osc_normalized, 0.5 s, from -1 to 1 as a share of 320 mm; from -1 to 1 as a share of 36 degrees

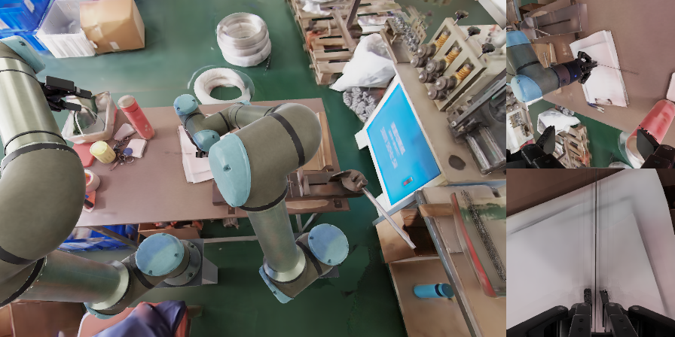R 441 158 28, -1 -4 -100, -99 16 0, 11. L 427 459 381, 26 -66 -70, 11 74 -66, 88. Camera -118 -20 935, 46 -2 -89, -6 -100 0

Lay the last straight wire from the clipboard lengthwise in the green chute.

[0.001, 0.001, 0.016, -0.002, 0.011, -0.004, 1.00, 0.000, 0.000, 0.000, 0.000, 0.000, 0.000, -1.00]
